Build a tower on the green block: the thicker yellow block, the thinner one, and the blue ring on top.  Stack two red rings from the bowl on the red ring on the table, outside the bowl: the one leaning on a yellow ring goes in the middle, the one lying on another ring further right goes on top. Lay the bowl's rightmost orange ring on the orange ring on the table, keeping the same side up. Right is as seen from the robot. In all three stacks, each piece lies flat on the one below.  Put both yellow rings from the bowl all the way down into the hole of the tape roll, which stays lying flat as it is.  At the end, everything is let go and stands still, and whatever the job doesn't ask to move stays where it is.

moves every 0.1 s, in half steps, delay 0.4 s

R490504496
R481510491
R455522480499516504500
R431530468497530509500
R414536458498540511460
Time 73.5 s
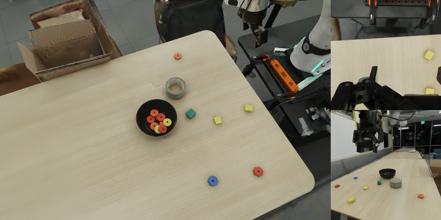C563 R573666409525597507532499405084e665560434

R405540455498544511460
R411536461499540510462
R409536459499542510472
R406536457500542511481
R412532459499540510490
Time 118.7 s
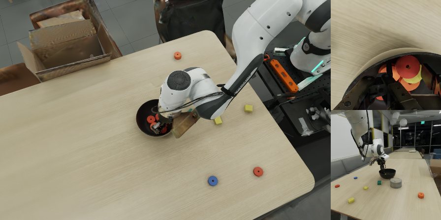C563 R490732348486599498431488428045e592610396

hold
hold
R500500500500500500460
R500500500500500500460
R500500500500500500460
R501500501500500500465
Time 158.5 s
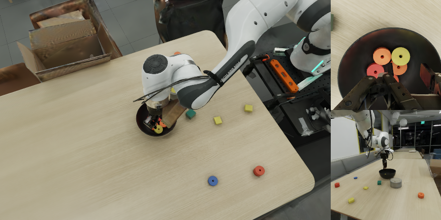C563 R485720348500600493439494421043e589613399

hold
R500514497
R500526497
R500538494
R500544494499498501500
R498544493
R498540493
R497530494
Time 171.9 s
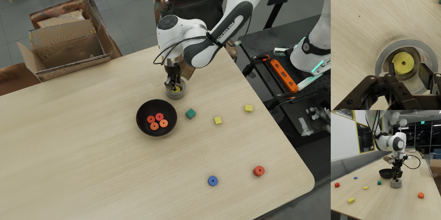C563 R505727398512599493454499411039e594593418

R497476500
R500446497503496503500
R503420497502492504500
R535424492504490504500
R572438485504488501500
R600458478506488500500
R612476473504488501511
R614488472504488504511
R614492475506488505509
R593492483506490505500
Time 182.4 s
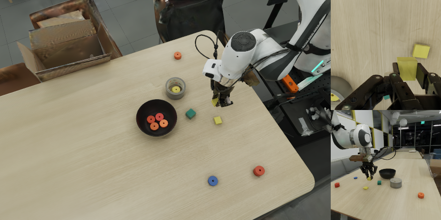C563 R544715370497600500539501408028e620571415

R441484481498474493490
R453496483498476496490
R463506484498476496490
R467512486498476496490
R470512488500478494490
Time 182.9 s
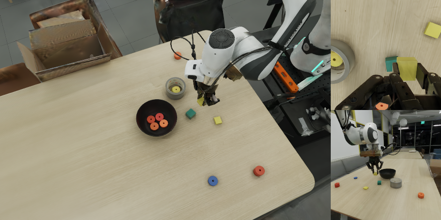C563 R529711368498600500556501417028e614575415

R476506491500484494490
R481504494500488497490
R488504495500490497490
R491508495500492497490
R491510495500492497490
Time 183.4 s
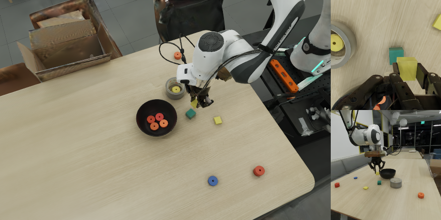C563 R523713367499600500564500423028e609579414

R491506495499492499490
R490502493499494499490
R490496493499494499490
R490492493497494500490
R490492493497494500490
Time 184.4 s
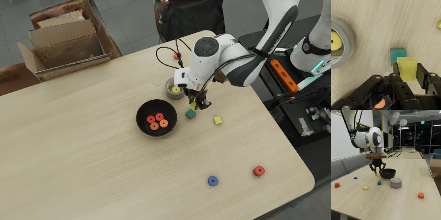C563 R522717367500600500566500425028e606582413

hold
hold
hold
hold
hold
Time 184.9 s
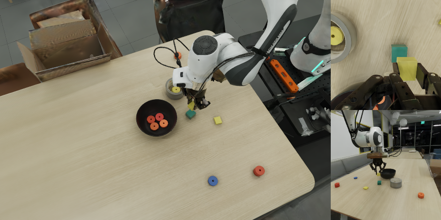C563 R521716366500600499568499426028e605582414

R500512500
R499526501
R497540500
R494548500501500501490
R490540502
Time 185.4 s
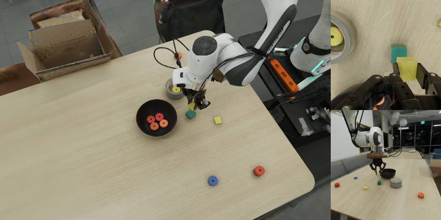C563 R521716366500600499568499426028e605582414

R487536499
R487532499500502506490
R487528499500502506490
R487526499502502507490
R489518500502502507490
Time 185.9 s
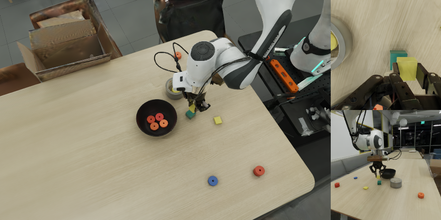C563 R522722366503600500568498427028e603585413

R490518499502502507490
R490518499500502506490
R490518496500502506490
R490518496500504506490
R489514498502502507490
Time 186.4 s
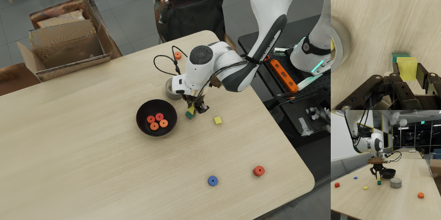C563 R522726367503600500568498427028e600587413

R490508499502502507490
R490506499502502507490
R491504497502504507490
R491502497500504506490
R494502497500504506490
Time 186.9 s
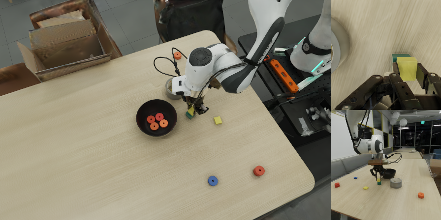C563 R522728367503600500569498427028e599588412

hold
hold
R503502503
R504500504
R504500504
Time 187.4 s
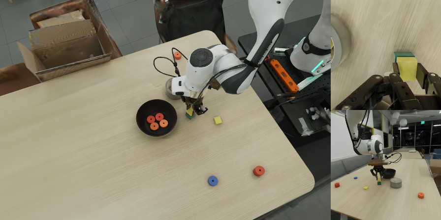C563 R521729366501600500568499427028e599589412

R506500503
R504498501
R503498500
R501496501
R501496501
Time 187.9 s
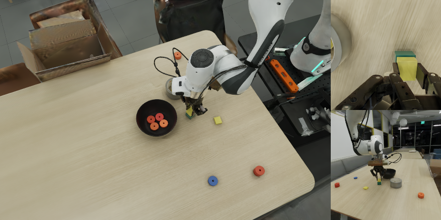C563 R520729366500600500567500426028e599589411

R501496501500500500520
R501496501500500500520
R501496501500500500520
R501496501500500500514
R501496501500500500505
R501496501
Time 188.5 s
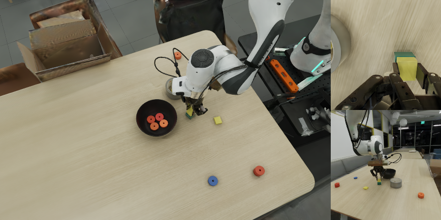C563 R521730366500600500567500426031e599589411

hold
hold
hold
hold
hold
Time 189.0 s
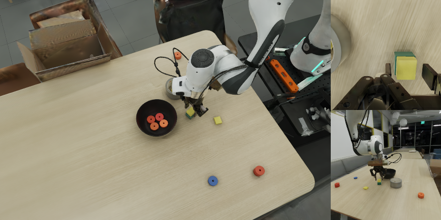C563 R521729366499600500567500426048e599589411

hold
R500488500
R500476500
R515458495500512500500
R534442493500522497500
R565452486500532497506
R590466480500538497506
R608484475500540497505
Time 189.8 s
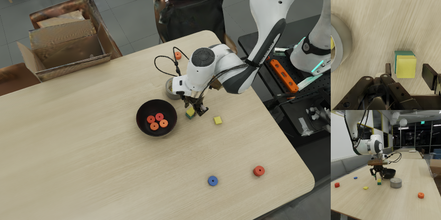C563 R520728366499600500567501426048e601587411

R611494472500542497500
R605498475499542499500
R591498481497538500500
R570496486497532500500
R552506491497526500500
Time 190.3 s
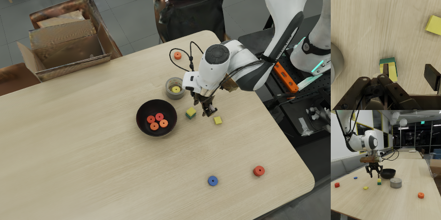C563 R531722364499600501551501414054e608581411

R537514493497522500500
R527520492499518501500
R521522492499516501500
R514516491500512500500
R507518490499508499500
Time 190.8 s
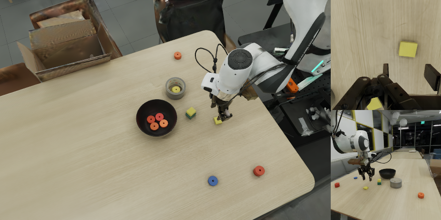C563 R546722361499600501533501406054e615576409

R498518490
R495522490
R495528490
R494528489
R494526489
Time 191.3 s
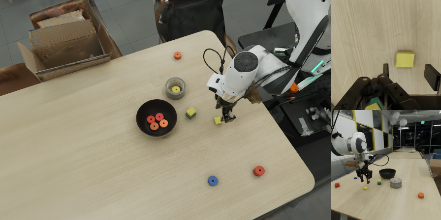C563 R550725361499600501526501403054e616576408

R492520488
R492516488
R491514486
R491514486
R492514488
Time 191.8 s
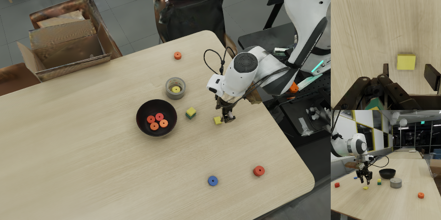C563 R551727361499600501525501403054e615577408

R491510489
R491506492
R493502496
R496500499
hold
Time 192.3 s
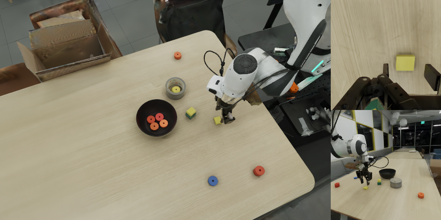C563 R551728360499600500525500403054e614578406

R503498503
R503498503
R503498503
R503498503
R503498503
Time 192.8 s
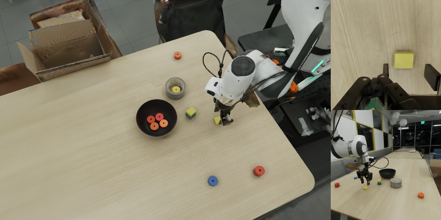C563 R549729359499600500524500403054e613579405

R503498503
R503498503
R503498503
R506508503
R507518501
R507518501
R506524500
R501526499
R500528497
R496524496
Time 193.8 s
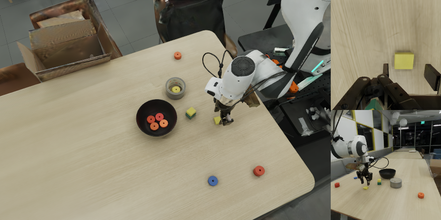C563 R550730359500600500525500403054e613579405

R494524495
R494524495
R493518493
R493516493
R490516493
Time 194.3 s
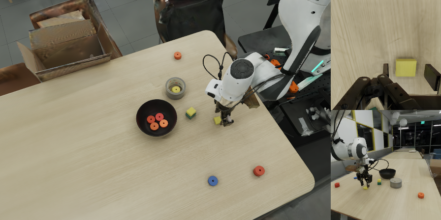C563 R551733360501600501525500403054e611580404

R490512493
R488510492
R488508492
R488508492
R490508493
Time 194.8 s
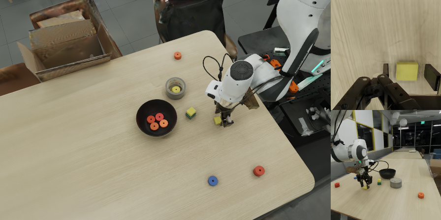C563 R552735360501600501525500403054e610582404

R490508493
R493508493
R496506496
R497502497
hold
hold
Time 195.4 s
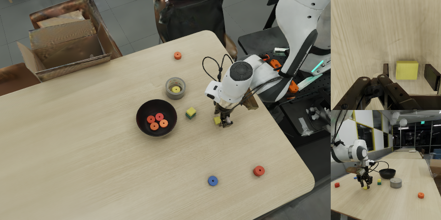C563 R551736359500600500525500403054e610582403

hold
hold
hold
R501498501500502500460
R501498501500502500460
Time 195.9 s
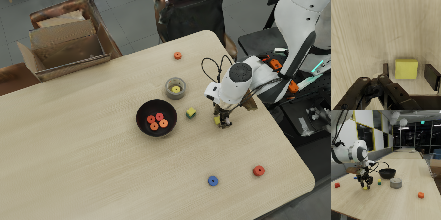C563 R550737359500600500526500403054e609583403

R501498501500500500460
R501498501500500500460
R501498501500500500467
R501498501500500500469
R501498501500500500469
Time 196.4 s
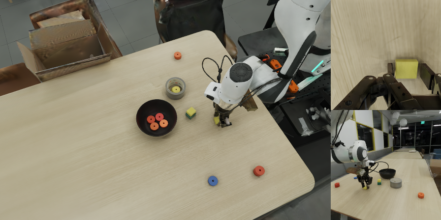C563 R550737359500600500524500403038e609583403

R501498501500500500469
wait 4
R501486501
R501474501
R493448504500488500490
R488424508500476500490
R461408518500466497490
R436398528500458497490
